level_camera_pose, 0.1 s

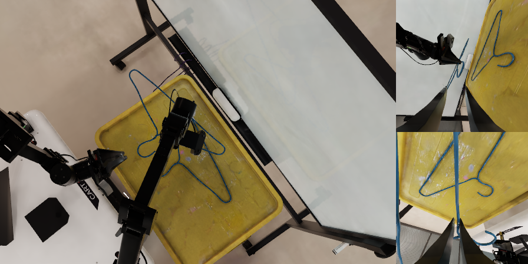R -91 1221 250, -16 98 10, -30 5 -95, 10. L -241 1214 186, 93 6 36, 5 96 -28, 33. Camera 1304, 0 98 21, 100 0 0
R477805313484598510470505405010 L440803296593506536505596472033

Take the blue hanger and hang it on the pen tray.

R477805313484598510469505405000 L441804297593506536502597477033
